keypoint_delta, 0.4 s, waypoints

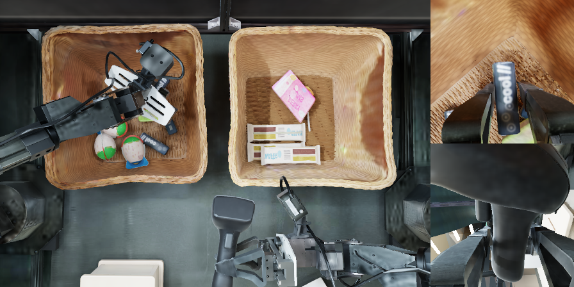R 11 561 -168, -100 2 -1, 2 100 -1, 38. L -125 752 160, 27 88 39, 81 2 -59, 22. Camera 801, 0 100 5, 100 0 0

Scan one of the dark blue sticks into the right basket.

R500500500501538500499463501 L505356431521483507560487486
